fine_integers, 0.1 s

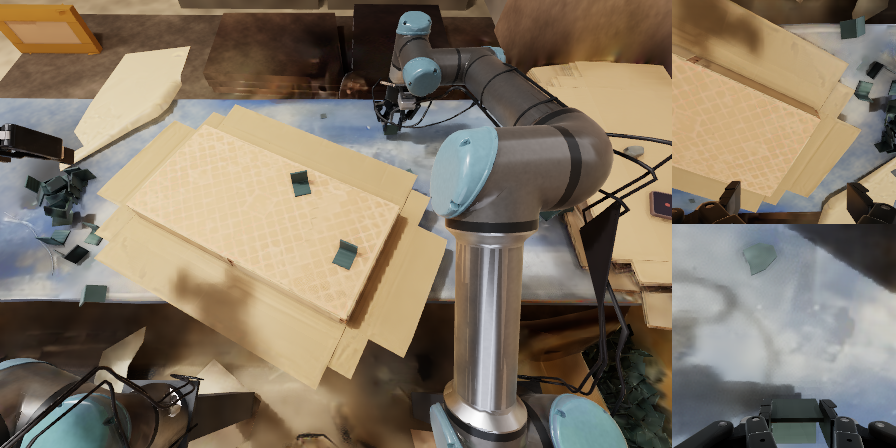R 800 -185 55, -1 0 -100, -8 100 0, 42. L 368 431 409, 45 0 -89, 3 100 1, 88. Camera 69 -3 758, 47 0 -88, 0 -100 1
80037,-18494,5496,1277,-31339,-53,4218,36772,43054,40913,391,26772,34,8758

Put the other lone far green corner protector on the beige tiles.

76002,-16453,13137,1277,-31377,-65,1726,36773,43054,40913,392,26772,35,8760
